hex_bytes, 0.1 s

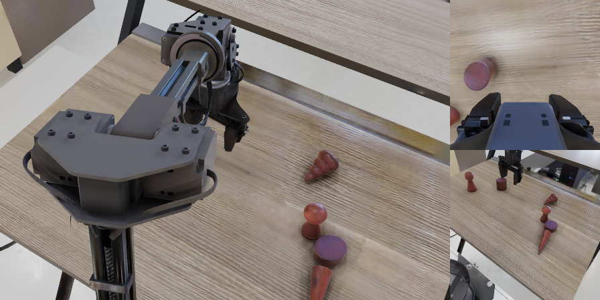R -16 500 442, -1 100 4, 82 3 -58, 51. Camera 585, 0 78 63, 100 0 0

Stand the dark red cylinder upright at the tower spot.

81B79B8168017FD83B000
